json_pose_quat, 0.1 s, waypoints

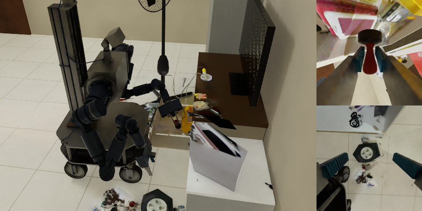R 318 -429 459, 33 0 -94, -1 -100 0, 92. L 434 11 430, 44 -75 -50, 89 28 36, 22. Camera 473 -1494 1605, -9 82 -56, 99 11 0
{"right": {"position": [0.318, -0.429, 0.459], "rotation": [0.001, 0.986, -0.005, 0.167], "gripper": 0.092}, "left": {"position": [0.434, 0.011, 0.430], "rotation": [0.479, 0.580, 0.641, -0.150], "gripper": 0.022}}

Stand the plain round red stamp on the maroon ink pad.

{"right": {"position": [0.318, -0.429, 0.458]}, "left": {"position": [0.439, -0.029, 0.398], "rotation": [0.466, 0.444, 0.717, -0.267], "gripper": 0.000}}
